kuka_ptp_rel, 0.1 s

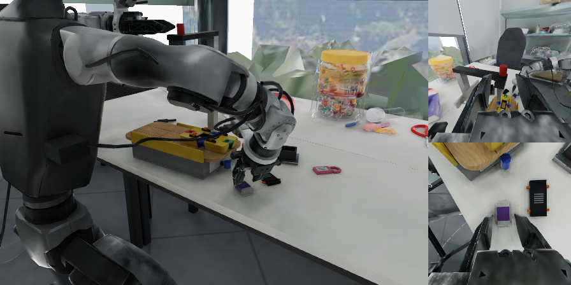R joints -11 -90 29 1 40 6 50, 217 -266 27, 22 44 -87, 89 -46 -1, 36. L joints -55 67 -26 -44 -93 21 5, 240 -30 302, 38 -93 1, -93 -38 2, 41. Camera -289 -607 359, 71 59 -38, 64 -77 0

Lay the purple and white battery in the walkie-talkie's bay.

R: PTP_REL {A1 -0.32, A2 0.72, A3 0.29, A4 0.27, A5 -0.58, A6 0.15, A7 -0.10}
R: GRIP(35.8)
L: GRIP(42.2)
